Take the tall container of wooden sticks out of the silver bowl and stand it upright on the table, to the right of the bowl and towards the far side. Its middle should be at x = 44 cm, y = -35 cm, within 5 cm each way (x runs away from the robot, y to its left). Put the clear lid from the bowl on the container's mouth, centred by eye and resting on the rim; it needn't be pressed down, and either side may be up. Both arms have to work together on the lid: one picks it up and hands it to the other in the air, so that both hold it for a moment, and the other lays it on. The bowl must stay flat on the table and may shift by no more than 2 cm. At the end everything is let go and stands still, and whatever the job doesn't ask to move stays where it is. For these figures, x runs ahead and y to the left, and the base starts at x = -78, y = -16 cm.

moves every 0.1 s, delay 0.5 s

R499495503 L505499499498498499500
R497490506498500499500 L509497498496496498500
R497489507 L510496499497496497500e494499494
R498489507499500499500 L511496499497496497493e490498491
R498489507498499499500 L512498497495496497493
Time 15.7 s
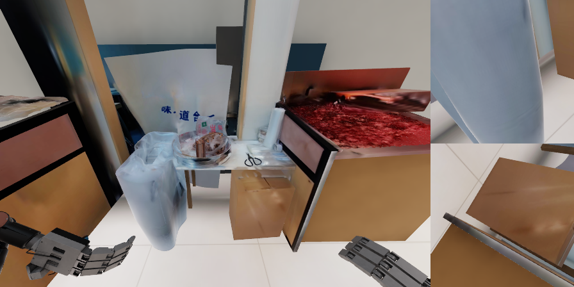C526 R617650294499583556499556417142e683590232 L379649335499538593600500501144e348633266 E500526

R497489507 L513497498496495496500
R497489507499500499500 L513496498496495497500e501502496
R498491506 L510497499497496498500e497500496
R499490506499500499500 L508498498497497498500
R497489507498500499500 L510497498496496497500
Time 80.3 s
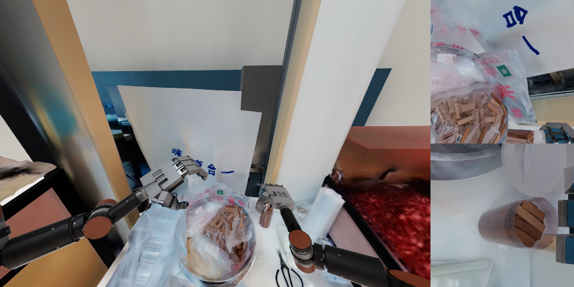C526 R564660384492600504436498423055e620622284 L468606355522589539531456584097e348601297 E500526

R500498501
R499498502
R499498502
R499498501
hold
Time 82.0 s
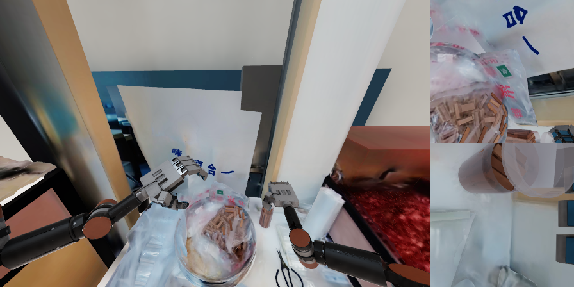C526 R573663388506600507433509426055e620621286 L468606355522589539531456584097e348601297 E500526

R500508500
R499507500
R499506500
R500505500
R500504500
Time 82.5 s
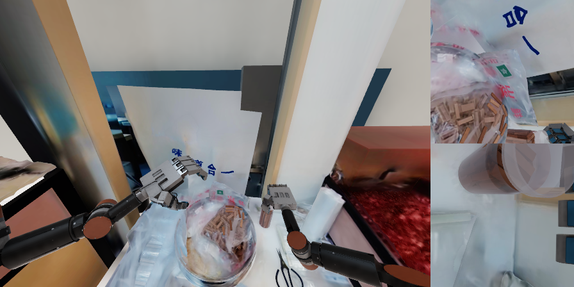C526 R573668389506600507433510426055e618621286 L468606355522589539531456584097e348601297 E500526

R500502500
hold
R499501498500500500516
R499501497500500500516
R500501498500500500519
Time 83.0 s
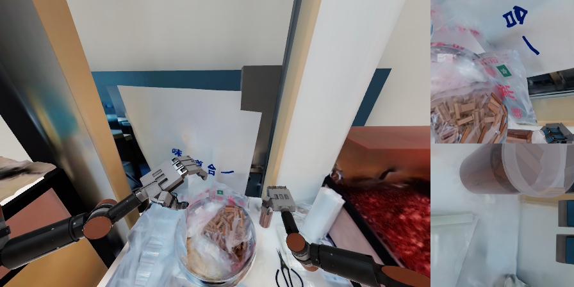C526 R573671389506600507433510426055e617622286 L468606355522589539531456584097e348601297 E500526

R500500498500500500515
R500494499500500500507
R500489500
R500493500
R500493499
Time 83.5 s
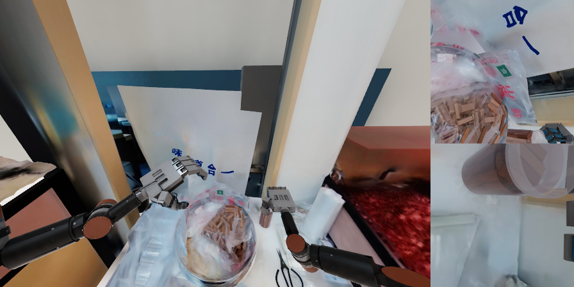C526 R573671389507600507433510426073e617622286 L468606355522589539531456584097e348601297 E500526

R500488498
R499487498
R499487497
R500488497
R500489496500500501508
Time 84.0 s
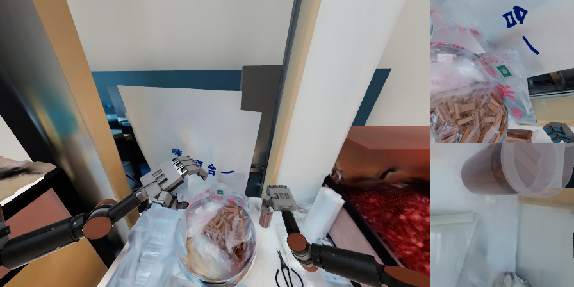C526 R573667388507600507433510426078e618621286 L468606355522589539531456584097e348601297 E500526

R499488495500500501509
R499488495
R500488494
R500488494
R499489494
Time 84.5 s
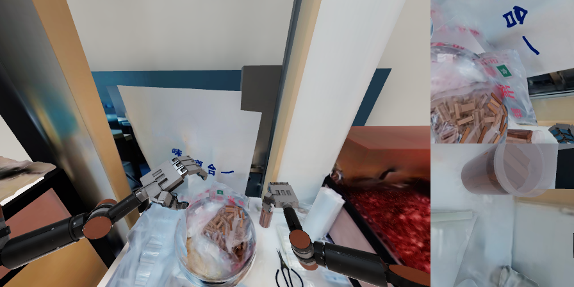C526 R572660386506600507433510426083e621621286 L468606355522589539531456584097e348601297 E500526

R499489494
R499488495
R499492497
R499493496
R500490494
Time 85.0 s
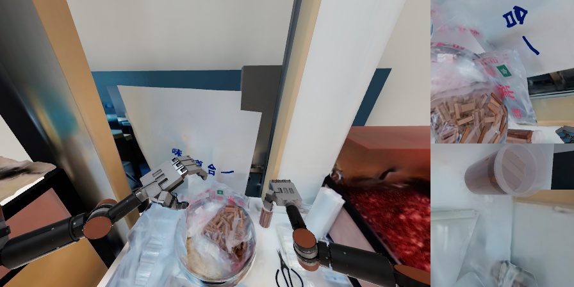C526 R572653383506600507433509426086e624620285 L468606355522589539531456584097e348601297 E500526

R499488494
R499488494
R499490495
R500496498
hold
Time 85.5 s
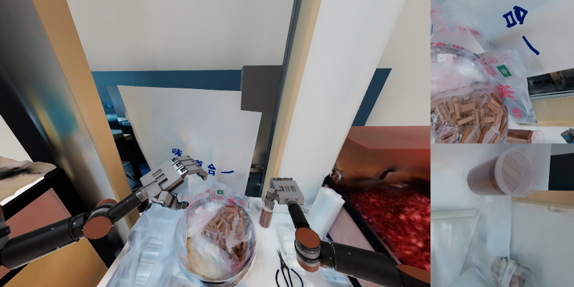C526 R572648380506600507433509426086e625620285 L468606355522589539531456584097e348601297 E500526

hold
hold
hold
hold
hold
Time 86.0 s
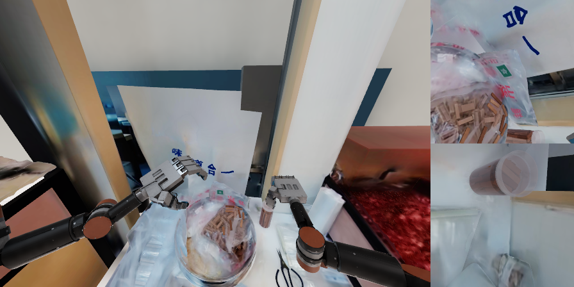C526 R571644378506600507433509426086e625620285 L468606355522589539531456584097e348601297 E500526

hold
hold
hold
hold
hold
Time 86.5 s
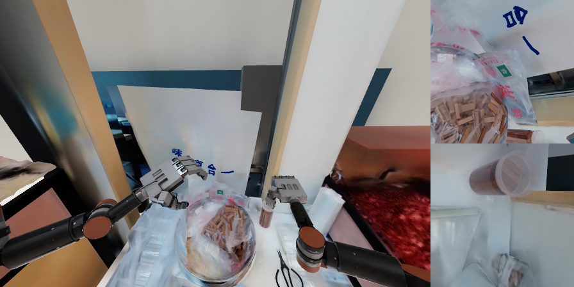C526 R571644378506600507433509426086e625620285 L468606355522589539531456584097e348601297 E500526

hold
hold
hold
hold
hold
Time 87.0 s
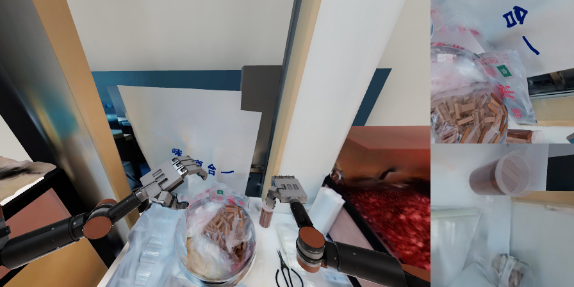C526 R571644378506600507433509426086e625620285 L468606355522589539531456584097e348601297 E500526

done
